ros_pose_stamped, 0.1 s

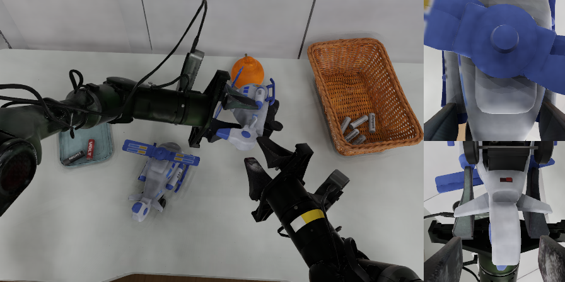R 296 -56 220, 86 47 -18, -35 30 -89, 45. L 384 -31 191, 15 -92 -38, 35 -31 88, 55. Camera 16 0 761, 48 4 -88, 7 -100 0
right_pose: {position: {x: 0.2960, y: -0.0559, z: 0.2204}, orientation: {x: -0.558, y: 0.528, z: -0.197, w: 0.609}}
right_gripper: {position: 0.0453}
left_pose: {position: {x: 0.3843, y: -0.0311, z: 0.1908}, orientation: {x: 0.807, y: 0.191, z: -0.041, w: 0.557}}
left_gripper: {position: 0.0549}

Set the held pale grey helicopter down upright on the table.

right_pose: {position: {x: 0.2562, y: -0.0758, z: 0.2456}, orientation: {x: -0.559, y: 0.519, z: -0.216, w: 0.609}}
right_gripper: {position: 0.0454}
left_pose: {position: {x: 0.3846, y: -0.0312, z: 0.1911}, orientation: {x: 0.806, y: 0.192, z: -0.041, w: 0.558}}
left_gripper: {position: 0.0142}
